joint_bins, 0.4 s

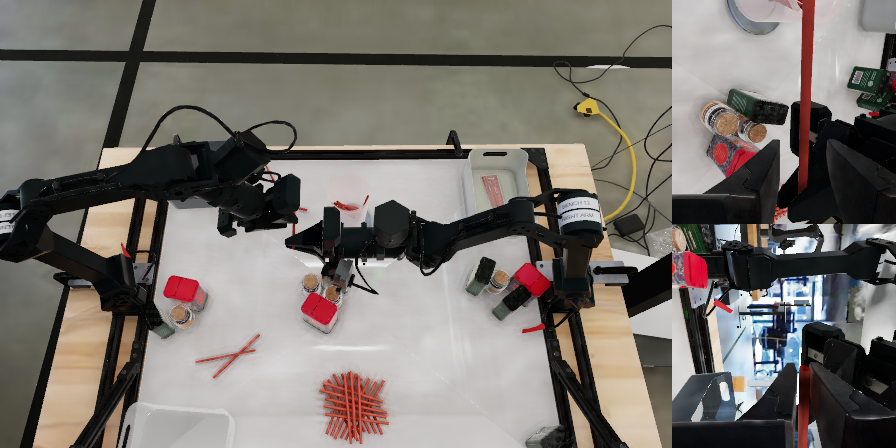R joints -6 111 61 48 -5 -91, 45 97 223, 1 100 -4, 0 4 100, 5. L joints 18 80 73 -47 11 -76, 79 106 236, -1 -62 -78, 1 -78 62, 23. Camera -305 13 1049, 42 0 -91, 0 -100 -1

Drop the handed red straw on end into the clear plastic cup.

120 113 114 124 122 167 0 149 142 143 96 129 137 82
